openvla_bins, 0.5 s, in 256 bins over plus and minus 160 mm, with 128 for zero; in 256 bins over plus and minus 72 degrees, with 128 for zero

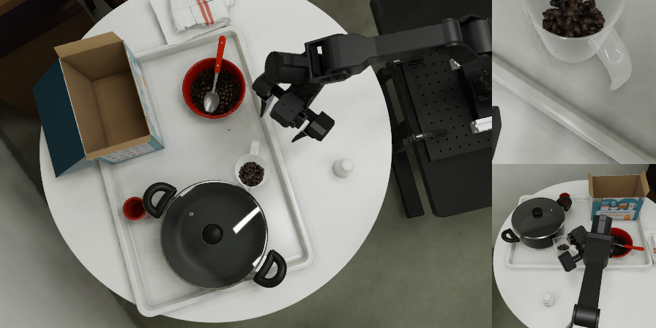R 75 -86 997, -37 55 75, -77 -63 8, 85. Camera 1138, -1 -15 -99

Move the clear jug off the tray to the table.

120 131 135 128 129 124 252
